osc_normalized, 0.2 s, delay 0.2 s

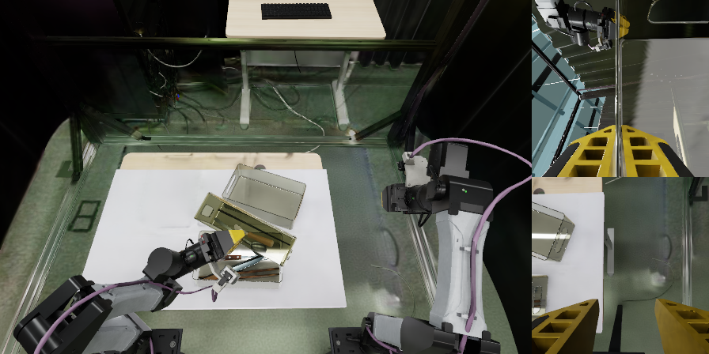R 277 -350 319, 49 1 -87, 1 -100 -1, 46. L 211 41 260, 36 -90 26, 34 -13 -93, 3. Camera -103 -1 959, 57 -3 -82, -1 -100 3

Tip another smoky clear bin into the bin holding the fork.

[0.000, 0.000, 0.000, 0.000, 0.000, 0.000, 0.03, -0.002, -0.004, -0.001, -0.005, 0.005, -0.009, 1.00]
